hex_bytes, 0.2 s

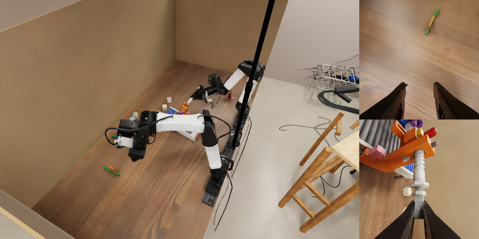R 85 904 1084, -93 24 -27, -29 -94 16, 12. L -207 802 547, -34 94 1, 4 0 100, 36. Camera 1046, 0 72 70, 100 0 0

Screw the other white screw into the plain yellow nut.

8287FF81880480E7FDFFF800800800800800800979
